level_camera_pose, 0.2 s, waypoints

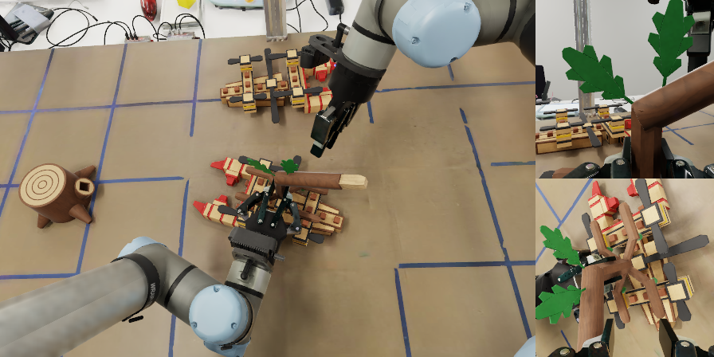R 65 561 318, -32 86 -39, 55 50 67, 42. L -17 640 275, 32 0 95, 95 1 -32, 25. Camera 786, -6 91 41, 100 7 0
R516640329468586461555550567042 L496660319532500595595501468025

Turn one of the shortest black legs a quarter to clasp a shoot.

L496665318532499595595500468000
